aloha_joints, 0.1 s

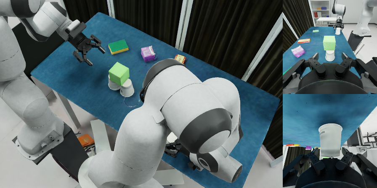R joints 4 17 -30 -156 69 107 -38, 300 -208 64, 9 88 -47, -99 10 0, 85. L joints -3 9 35 -144 -56 101 111, 376 271 152, 7 -86 -50, -100 -8 0, 85. Camera -84 -366 1062, 41 33 -85, 62 -78 0
[-0.057, 0.155, 0.607, -2.506, -0.979, 1.763, 1.933, 1.00, 0.072, 0.293, -0.519, -2.719, 1.206, 1.873, -0.671, 1.00]

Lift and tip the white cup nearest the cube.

[-0.057, 0.155, 0.607, -2.506, -0.979, 1.763, 1.933, 1.00, 0.083, 0.286, -0.519, -2.726, 1.208, 1.908, -0.660, 1.00]
